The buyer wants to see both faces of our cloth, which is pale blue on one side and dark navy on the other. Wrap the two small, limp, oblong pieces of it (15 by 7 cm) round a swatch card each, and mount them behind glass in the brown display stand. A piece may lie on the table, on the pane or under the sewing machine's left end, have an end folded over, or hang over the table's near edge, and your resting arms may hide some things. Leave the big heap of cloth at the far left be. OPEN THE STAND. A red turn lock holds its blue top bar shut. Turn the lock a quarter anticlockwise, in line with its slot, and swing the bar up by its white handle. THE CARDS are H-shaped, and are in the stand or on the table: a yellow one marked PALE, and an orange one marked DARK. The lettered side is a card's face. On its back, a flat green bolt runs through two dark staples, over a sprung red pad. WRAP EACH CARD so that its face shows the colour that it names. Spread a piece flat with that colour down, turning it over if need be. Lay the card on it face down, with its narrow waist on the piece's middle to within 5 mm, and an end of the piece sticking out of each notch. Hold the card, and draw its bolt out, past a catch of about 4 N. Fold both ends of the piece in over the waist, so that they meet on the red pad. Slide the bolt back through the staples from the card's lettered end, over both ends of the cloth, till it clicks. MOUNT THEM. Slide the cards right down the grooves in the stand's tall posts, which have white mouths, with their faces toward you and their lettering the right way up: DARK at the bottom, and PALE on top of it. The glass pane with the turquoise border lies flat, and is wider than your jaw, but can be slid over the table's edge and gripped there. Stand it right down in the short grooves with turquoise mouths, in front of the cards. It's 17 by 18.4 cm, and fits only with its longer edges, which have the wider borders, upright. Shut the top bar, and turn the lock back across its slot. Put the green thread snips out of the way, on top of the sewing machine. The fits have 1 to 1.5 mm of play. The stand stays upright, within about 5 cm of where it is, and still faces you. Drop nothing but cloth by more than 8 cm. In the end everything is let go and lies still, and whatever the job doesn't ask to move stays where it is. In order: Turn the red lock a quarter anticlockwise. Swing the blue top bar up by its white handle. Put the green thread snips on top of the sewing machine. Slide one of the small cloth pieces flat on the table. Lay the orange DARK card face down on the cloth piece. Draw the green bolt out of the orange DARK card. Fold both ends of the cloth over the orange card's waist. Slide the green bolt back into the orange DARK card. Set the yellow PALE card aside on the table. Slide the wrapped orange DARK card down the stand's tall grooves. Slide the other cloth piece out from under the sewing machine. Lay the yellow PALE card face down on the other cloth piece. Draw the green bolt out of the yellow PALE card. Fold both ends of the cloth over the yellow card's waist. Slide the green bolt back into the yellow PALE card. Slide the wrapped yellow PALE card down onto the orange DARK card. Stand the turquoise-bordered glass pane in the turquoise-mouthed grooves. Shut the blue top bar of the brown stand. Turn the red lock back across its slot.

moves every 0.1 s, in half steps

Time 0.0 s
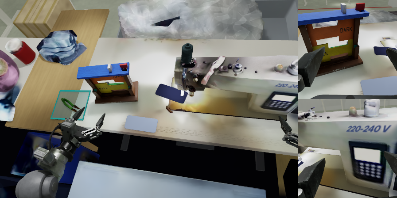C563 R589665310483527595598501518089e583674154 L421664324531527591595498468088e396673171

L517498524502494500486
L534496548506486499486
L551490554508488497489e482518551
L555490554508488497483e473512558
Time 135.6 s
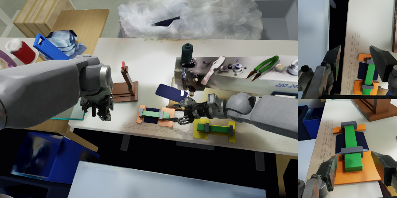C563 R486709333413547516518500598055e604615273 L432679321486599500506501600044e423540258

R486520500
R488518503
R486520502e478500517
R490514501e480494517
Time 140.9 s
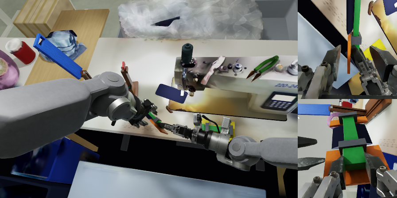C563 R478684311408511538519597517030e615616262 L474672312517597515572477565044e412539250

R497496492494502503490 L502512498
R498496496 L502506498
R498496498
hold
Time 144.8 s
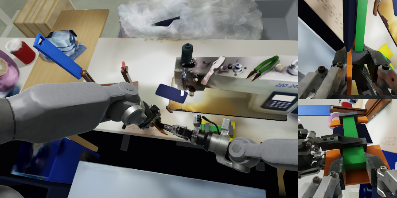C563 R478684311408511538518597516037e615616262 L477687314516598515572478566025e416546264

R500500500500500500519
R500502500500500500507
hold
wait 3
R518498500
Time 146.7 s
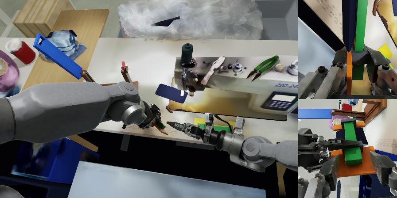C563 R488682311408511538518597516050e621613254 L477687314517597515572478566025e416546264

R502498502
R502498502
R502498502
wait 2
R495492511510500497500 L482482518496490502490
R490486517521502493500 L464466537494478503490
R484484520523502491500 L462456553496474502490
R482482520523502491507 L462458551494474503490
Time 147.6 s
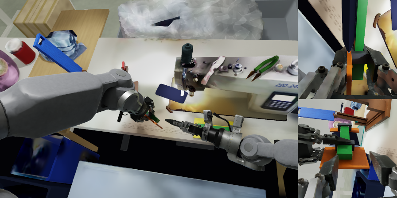C563 R487680314409511541523593528051e620612256 L471681319512599512563483576025e415545262

R482478520525502491507 L460458553494474503490
R482480520523502493505 L460458553496476502490
R482480520523502493505 L460458553494474503490
R483482522525502491500 L460456553494472503490
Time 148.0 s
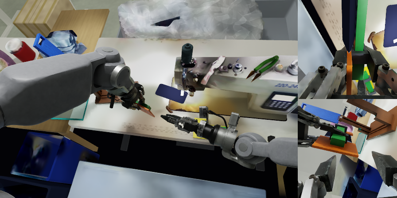C563 R484677318411509544529585543058e618611259 L463673328508599508548489587025e415544261

R485482522525502491500 L460458553497474504490
R485482522525502491500 L460460549495476505490
R485482522525504491500 L460460551492474503490
R485484522523504491500 L460462553494474503490
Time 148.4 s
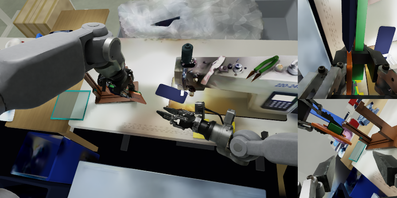C563 R481673322412506547535576555059e615610262 L456666335504600504534495594025e417544262

R484486520523502491506 L458462554495474505490
R485486522525502491506e491510511 L458462552495474505490
R487486522523502491505e495516505 L460464551496476502490e501518522
R487482524521504493505 L454472550496478502490e495522525
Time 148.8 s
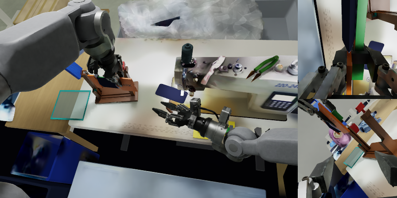C563 R478670327413504550541561567065e612611265 L447657345500600500516500599025e419547266

R485482526523504493500 L448478551498478500490
R483482522523502491500 L446482551498478500490
R485484522523502491500e497522504 L444488551498480500490
R485484524525502491500e502532500 L442496553500484500490
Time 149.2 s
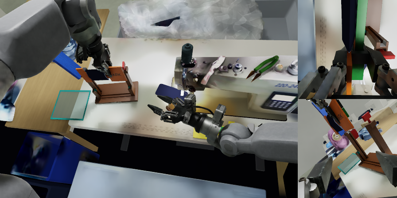C563 R475667331414501551545546576068e610611268 L437654354499600498502502600025e418552271

R489484528523506493500 L446500549502486498490
R485480528527506491506 L460504553502490498490
R479478527531504490506e487518512 L477508557500494500490e521536542
R486486520521502493505e500528500 L491508541e524526531
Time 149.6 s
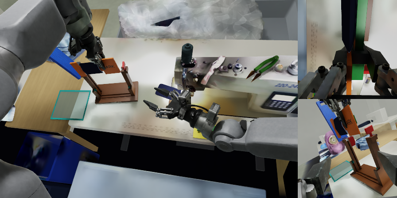C563 R472663336415496553550527582073e607614270 L431655364500600498497502600025e419558278

R491488521516504496505 L494508535
R491486521519504494500 L496506535
R488484520519502494500e495516505 L498510534
R492490515513502494500e502522498 L501506528
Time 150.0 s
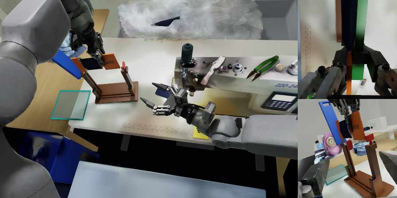C563 R470660338416493553552516584077e606617271 L430656369500600498496502600025e422562282

R496490519512504497500 L502504516
R494490515514502496500 L503502508
R492490513514502496500
R492490513512502497500e496514502
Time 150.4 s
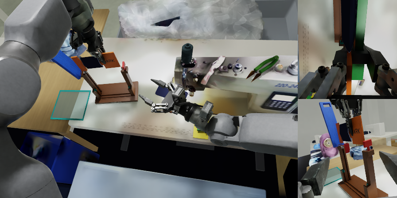C563 R469659341416491554554505584077e605619272 L430656371500600498496502600025e423564283

R492490513511502495500e498516500
R496490515510502497500
R499494510
R499498504
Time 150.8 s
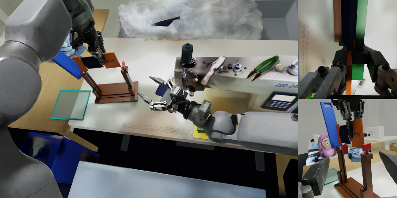C563 R468657343416490554554500584077e605620272 L430656371500600498496502600025e423564284

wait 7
L500506500
L500512500
L500512500
L500514498
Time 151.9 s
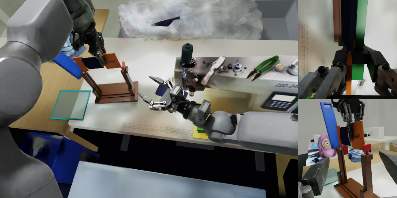C563 R468657343416490554554500584077e605620272 L430658371500600498496502600025e423564284

L500514498500500502490
L500512498
L498514498
L496516500
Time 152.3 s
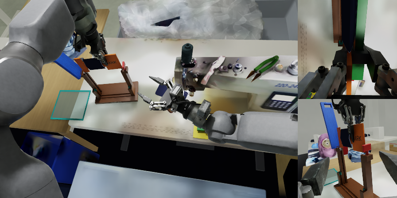C563 R468657343416490554554500584077e605620272 L431660372500600498497502600025e423565284

L496514499
L496512497
L496514499
L496512499
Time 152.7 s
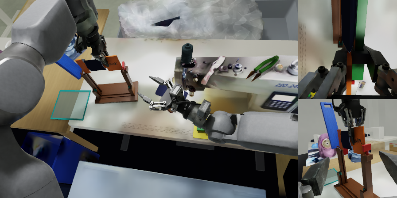C563 R468657343416490554554500584077e605620272 L431662372499600498497502600025e423565285

L496514499
L496516497
L496514497
L498516496
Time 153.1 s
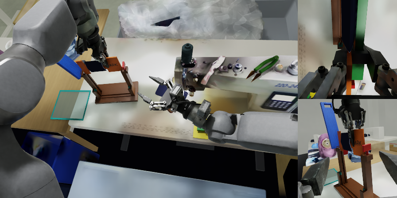C563 R468657343416490554554500584077e605620272 L430664372499600498497501600025e423566285

L498518498
L498514498
L498508498
L498504498
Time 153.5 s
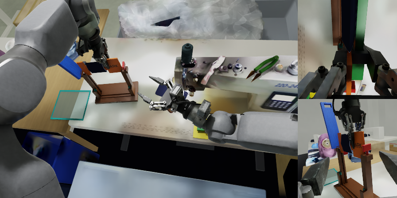C563 R468657343416490554554500584077e605620272 L430665371499600498497502600025e423566285

hold
hold
L498504498
L500508498
L500514498
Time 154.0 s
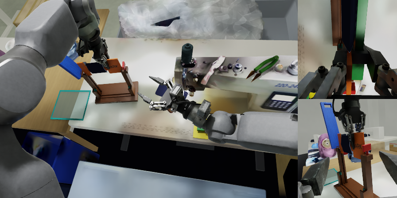C563 R468657343416490554554500584077e605620272 L430666371499600499496501600025e423567285

L500518498
L500514498
L500514498
L500516498
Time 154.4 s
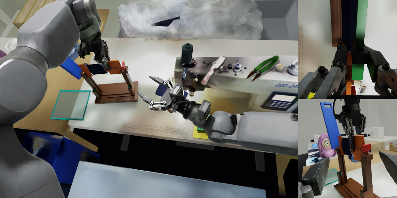C563 R468657343416490554554500584077e605620272 L430669371499600499496501600025e422567286

L500514498
L500514498
L498516498
L498514498
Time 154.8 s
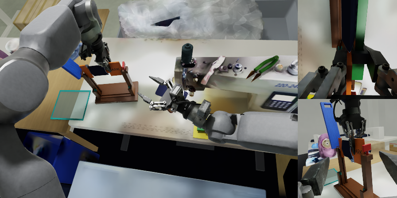C563 R468657343416490554554500584077e605620272 L430671371499600499496501600025e422568286

L500514498
L500516498
L500514498
L498508498
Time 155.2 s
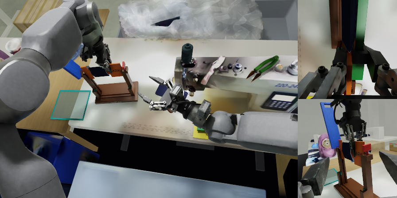C563 R468657343416490554554500584077e605620272 L430673371499600499496501600025e422569287

L498504500
hold
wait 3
L500504498
L500508498
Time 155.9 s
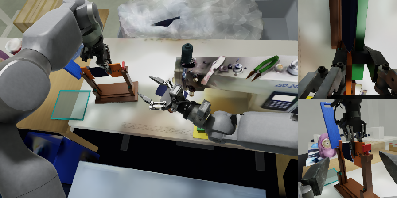C563 R468657343416490554554500584077e605620272 L430674371499600498496502600025e422569287

L500514500
L500516500
L500514498
L500512500
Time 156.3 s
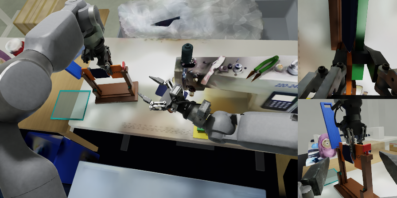C563 R468657343416490554554500584077e605620272 L430676371499600498496502600025e422570287

L500514500
L500514500
L500512500
L500514500
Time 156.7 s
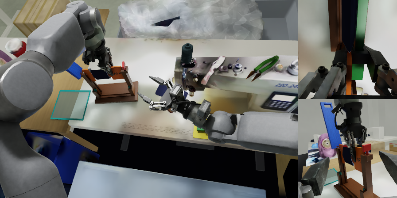C563 R468657343416490554554500584077e605620272 L430679371499600498496502600025e422571288

L500512500
L500514500
L502514500
L502514500
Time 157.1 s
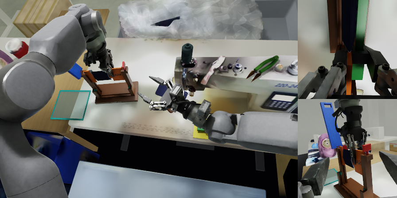C563 R468657343416490554554500584077e605620272 L430681371499600498496502600025e422572288

L502512500e488506499
L502514500e488508499
L502512498
L502512500
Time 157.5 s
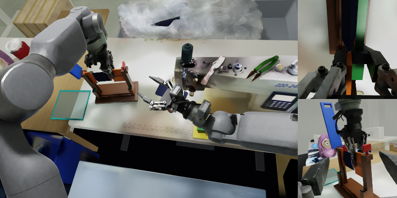C563 R468657343416490554554500584077e605620272 L430684371499600498496502600025e421574289

L502514500
L502514500
L502508500
hold
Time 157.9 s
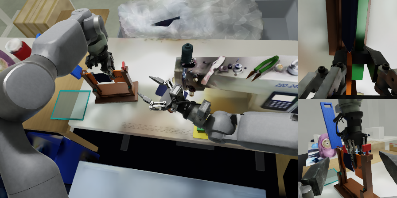C563 R468657343416490554554500584077e605620272 L430686371499600498496502600025e421575289

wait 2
L502504500
L502508500
L500512500
L500516500
L500514500
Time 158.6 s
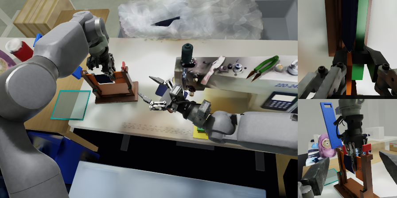C563 R468657343416490554554500584077e605620272 L430688371499600498496502600025e421576290

L500514500
L500514500
L500512500
L502512500
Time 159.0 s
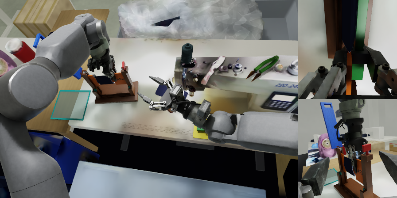C563 R468657343416490554554500584077e605620272 L430690371499600498496502600025e421577290

L502514500
L502514500
L500512500
L500514500e488508501
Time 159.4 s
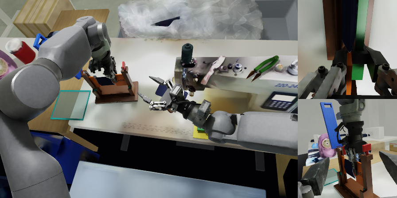C563 R468657343416490554554500584077e605620272 L430693371499600498496502600025e420578291

L500514500e488510499
L502514500
L502514500
L500512500
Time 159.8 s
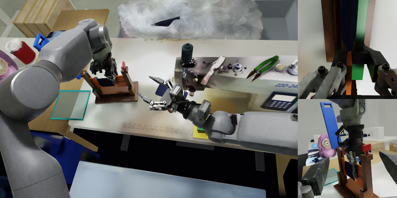C563 R468657343416490554554500584077e605620272 L430696371499600498496502600025e419580291

L500506500
hold
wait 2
L500506500500502500490
L500508500
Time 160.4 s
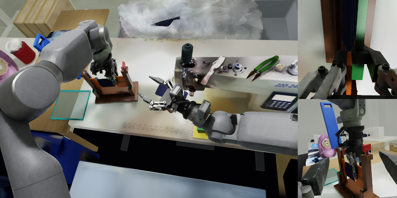C563 R468657343416490554554500584077e605620272 L430697371499600498497502600025e419581292

L500512500
L500514500
L500514500
L500512500
